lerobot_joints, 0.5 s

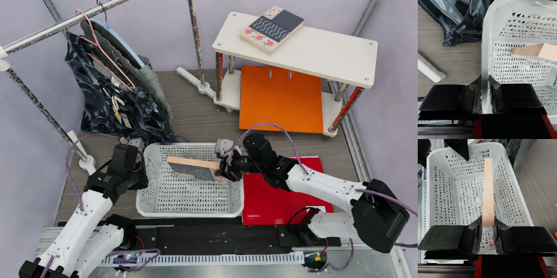R joints 46 71 36 4 -26 -16, 197 -10 125, 23 86 -46, 97 -25 2, 22. L joints -18 44 34 -46 -5 -18, 181 249 94, 55 -10 -83, -1 -99 11, 16. Camera -175 4 961, 51 2 -86, -2 -100 -3
{"right_j1.pos": 46.0, "right_j2.pos": 70.7, "right_j3.pos": 35.9, "right_j4.pos": 3.8, "right_j5.pos": -26.1, "right_j6.pos": -15.5, "right_grip.pos": 25, "left_j1.pos": -17.7, "left_j2.pos": 44.0, "left_j3.pos": 34.0, "left_j4.pos": -46.3, "left_j5.pos": -4.8, "left_j6.pos": -17.9, "left_grip.pos": 18}

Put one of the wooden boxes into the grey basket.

{"right_j1.pos": 46.0, "right_j2.pos": 70.8, "right_j3.pos": 34.1, "right_j4.pos": 6.0, "right_j5.pos": -28.2, "right_j6.pos": -15.0, "right_grip.pos": 49, "left_j1.pos": -17.7, "left_j2.pos": 44.0, "left_j3.pos": 34.0, "left_j4.pos": -46.3, "left_j5.pos": -4.8, "left_j6.pos": -17.9, "left_grip.pos": 0}
